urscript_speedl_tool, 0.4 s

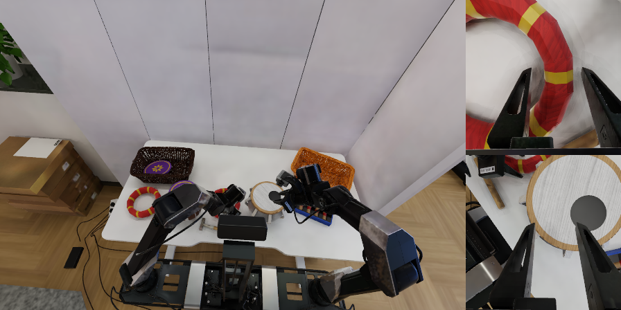R 189 692 383, -50 77 40, 63 0 78, 39. L 24 894 422, 31 89 33, 72 0 -69, 48. Camera 928, 2 76 65, 100 -2 0

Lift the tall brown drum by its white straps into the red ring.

speedl(in_tool([0.111, -0.022, 0.094, 0.26, 0.04, -0.28]), a=5) # right
rq_move(151) # right
speedl(in_tool([-0.018, 0.019, -0.151, -0.08, -0.10, 0.20]), a=5) # left
rq_move(130) # left
